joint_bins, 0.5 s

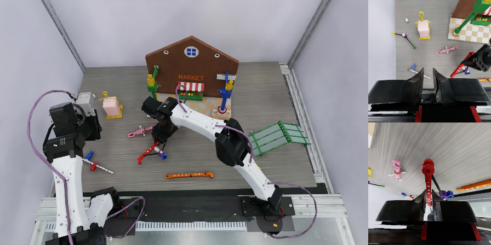R joints 55 135 124 -69 -2 98, 258 133 75, 5 16 -99, -68 -72 -15, 12. L joints 14 51 61 -51 11 9, 243 340 237, 76 0 -66, 0 -100 1, 23. Camera -162 7 966, 50 1 -87, -1 -100 -2

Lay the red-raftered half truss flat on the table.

129 131 122 135 130 131 0 128 128 128 128 128 128 67
